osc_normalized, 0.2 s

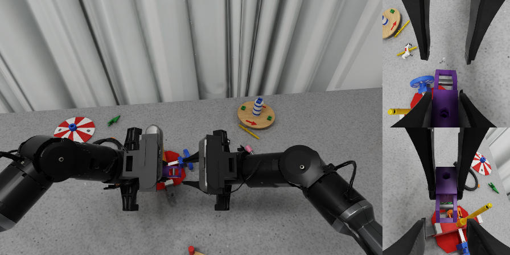R 294 -58 189, 36 76 -55, 89 -9 46, 37. L 299 1 193, 30 -64 -71, -88 9 -46, 22. Camera 2 -30 654, 66 -7 -75, -10 -99 0

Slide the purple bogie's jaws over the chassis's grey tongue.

[0.004, 0.008, -0.005, 0.000, 0.000, 0.000, 0.28, 0.001, 0.001, -0.002, 0.000, 0.000, 0.000, 1.00]
